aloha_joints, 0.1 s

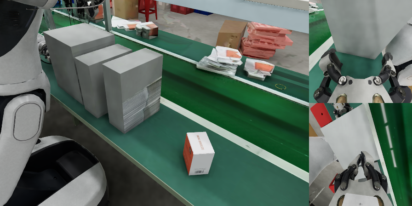R joints -102 55 127 -134 41 -8 37, 268 -70 343, 9 42 -90, 93 -37 -8, 0. L joints 78 -36 -35 -83 81 -45 51, 224 138 89, 7 -99 -8, -97 -8 22, 120. Camera -224 -823 561, 62 51 -60, 65 -76 4
[1.365, -0.630, -0.616, -1.441, 1.409, -0.788, 0.893, 1.00, -1.785, 0.959, 2.210, -2.344, 0.722, -0.134, 0.649, 0.00]

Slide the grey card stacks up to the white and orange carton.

[1.355, -0.640, -0.601, -1.444, 1.501, -0.725, 0.951, 1.00, -1.858, 1.113, 2.331, -2.274, 0.766, -0.130, 0.641, 0.00]
